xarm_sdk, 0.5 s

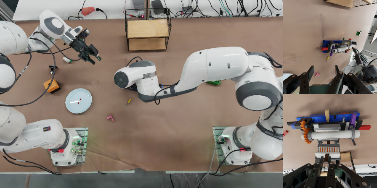R 403 52 201, 56 -19 -81, 29 96 -3, 15. L 458 323 219, -38 -60 -70, 1 -76 65, 60. Camera -57 34 1055, 33 2 -94, -1 -100 -2
right.set_servo_cartesian([403.0, 52.2, 201.3, -178.1, 36.0, 164.4])
right.set_gripper_position(149)
left.set_servo_cartesian([458.1, 323.2, 219.1, 137.2, 17.4, -14.5])
left.set_gripper_position(615)

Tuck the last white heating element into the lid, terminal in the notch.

right.set_servo_cartesian([405.4, 49.6, 203.7, -178.0, 30.8, 164.9])
right.set_gripper_position(0)
left.set_servo_cartesian([458.3, 323.0, 219.1, 137.2, 17.3, -14.5])
left.set_gripper_position(612)
